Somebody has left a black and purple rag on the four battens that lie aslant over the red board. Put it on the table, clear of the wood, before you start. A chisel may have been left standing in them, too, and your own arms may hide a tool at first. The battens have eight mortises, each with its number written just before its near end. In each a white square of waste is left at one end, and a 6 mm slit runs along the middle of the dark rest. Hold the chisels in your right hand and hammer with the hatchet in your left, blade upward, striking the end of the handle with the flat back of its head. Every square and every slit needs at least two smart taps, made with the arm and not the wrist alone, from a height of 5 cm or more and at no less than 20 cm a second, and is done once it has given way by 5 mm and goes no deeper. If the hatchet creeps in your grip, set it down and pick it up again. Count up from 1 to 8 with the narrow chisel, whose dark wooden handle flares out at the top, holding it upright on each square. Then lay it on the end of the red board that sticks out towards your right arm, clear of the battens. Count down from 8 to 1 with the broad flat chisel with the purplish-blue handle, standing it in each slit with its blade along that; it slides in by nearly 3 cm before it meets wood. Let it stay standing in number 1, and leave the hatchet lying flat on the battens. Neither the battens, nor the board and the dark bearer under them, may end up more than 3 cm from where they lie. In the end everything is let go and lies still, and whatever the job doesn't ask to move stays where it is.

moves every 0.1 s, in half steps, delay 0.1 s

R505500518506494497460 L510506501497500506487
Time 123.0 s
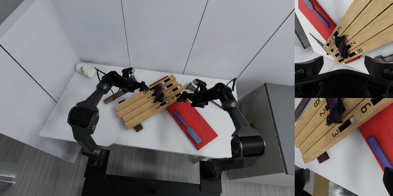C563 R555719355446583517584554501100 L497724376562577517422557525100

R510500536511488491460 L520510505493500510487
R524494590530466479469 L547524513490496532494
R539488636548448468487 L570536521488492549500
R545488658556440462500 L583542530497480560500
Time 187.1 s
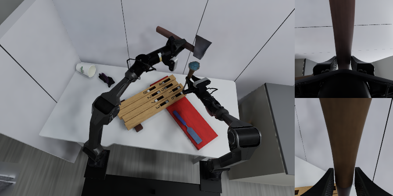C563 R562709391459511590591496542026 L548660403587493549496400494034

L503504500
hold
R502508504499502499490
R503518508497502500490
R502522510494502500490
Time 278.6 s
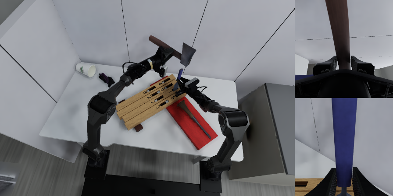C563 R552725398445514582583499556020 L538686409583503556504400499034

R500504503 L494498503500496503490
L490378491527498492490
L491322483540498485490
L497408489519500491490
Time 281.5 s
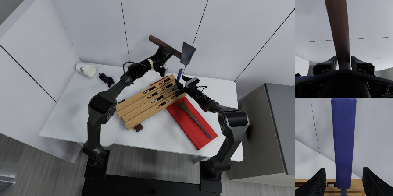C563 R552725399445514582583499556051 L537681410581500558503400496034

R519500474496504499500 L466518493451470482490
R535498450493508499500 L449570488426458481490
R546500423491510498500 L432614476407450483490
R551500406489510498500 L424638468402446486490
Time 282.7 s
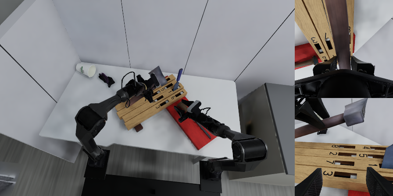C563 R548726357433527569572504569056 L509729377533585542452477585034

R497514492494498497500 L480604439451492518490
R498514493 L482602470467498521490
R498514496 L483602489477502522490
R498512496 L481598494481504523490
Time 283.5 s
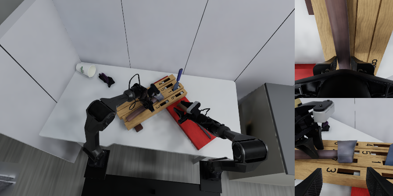C563 R547728355432529567571505570056 L508751366522597514447500585034

L481526497496504510490
L480526495495504512490
L480526495495504512490
L478526494495504512490
L481524494496504510490
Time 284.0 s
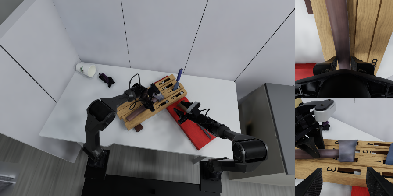C563 R547728355432530567571506570056 L508751367522597514446500584034

L484516494498504509490
L487512494496502507490
L488510492496502504490
L493508493
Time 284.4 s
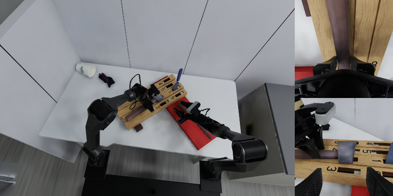C563 R547728355432530567571506570056 L507752367520597513447499585034

L494508495
L495508493
L495506493
L495506493
L494506495
L495506493
L495506493
L496506496
L497506494
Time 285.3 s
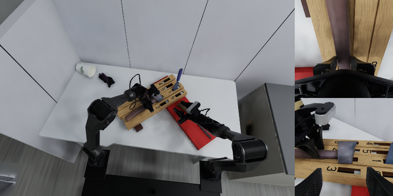C563 R547728355432530567571506570056 L507753367520597513448499585034

L497506494
L497506494
L497504494
L497504497
L498504496
L497504497
L499504499
L499504499
L499504499
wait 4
L499502499499500501536
L499502499499500501536
L500502500500500500529
L503500503500498500508
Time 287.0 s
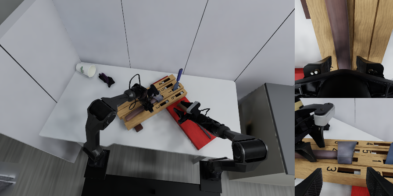C563 R547728355432530567571506570056 L506753366519597512448500586064

hold
L504498501
L503498503
L503496503503500500500
L503494503
L504462501510500492500
L507428501515500487500
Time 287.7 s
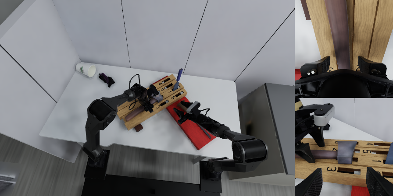C563 R547728355432530567571506570056 L506753366519598512448499585068

L506390500523502481500
L506370497529502477500
L503396494523502481500
L503430494515502487500
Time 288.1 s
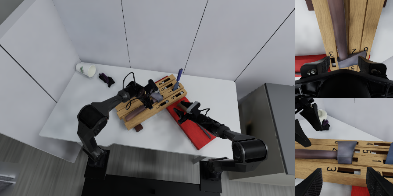C563 R547728355432530567571506570056 L507735367529593525448493585068

L500470494508500494500
L500490494
L501496496
L503496497
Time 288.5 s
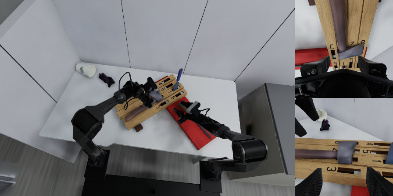C563 R547728355432530567571506570056 L507729367532590529447492585068

L501496499
hold
hold
hold
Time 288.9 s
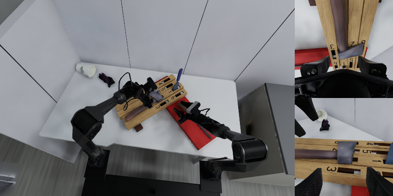C563 R547728355432530567571506570056 L507729366532590529447492585068

hold
hold
hold
hold
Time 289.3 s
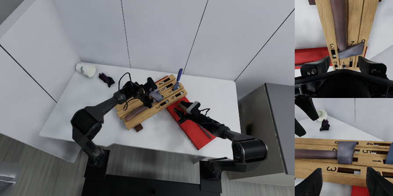C563 R547728355432530567571506570056 L507729367533590530447491584068

hold
hold
hold
hold
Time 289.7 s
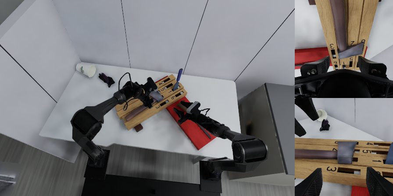C563 R547728355432530567571506570056 L507729367533590530447491584068

hold
hold
hold
hold
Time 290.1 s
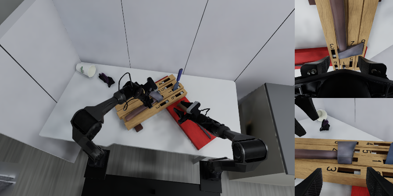C563 R547728355432530567571506570056 L507729367533590530447491584068

hold
hold
